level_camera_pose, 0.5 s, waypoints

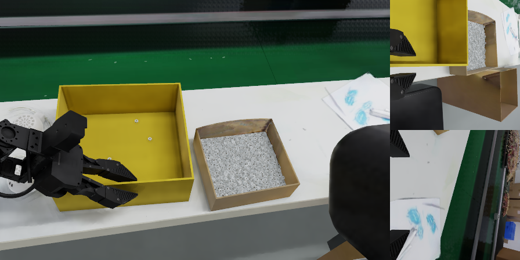R 549 580 452, -46 57 68, 83 0 56, 108. L -58 628 289, 74 67 10, 14 0 -99, 28. Camera 712, 10 82 57, 99 -12 0
R637645363454557568583500556108 L486657322574567510514500401028

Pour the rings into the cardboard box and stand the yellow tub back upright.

L486660322574567510514500401024
